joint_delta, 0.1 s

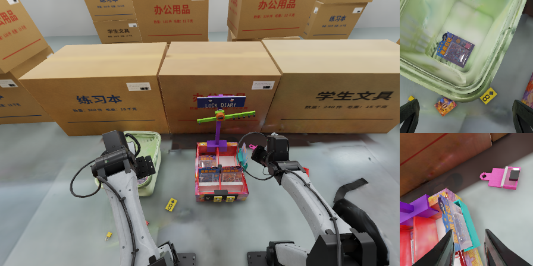R joints 2 74 56 -23 0 29, 381 -190 194, 75 2 -66, -30 -88 -37, 33. L joints 25 73 87 -78 1 2, 247 313 273, 42 17 -89, 38 -92 0, 95. Camera -71 69 822, 68 1 -73, -1 -100 -2

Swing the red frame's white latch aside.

R426551544423427305499 L500500500500500500501
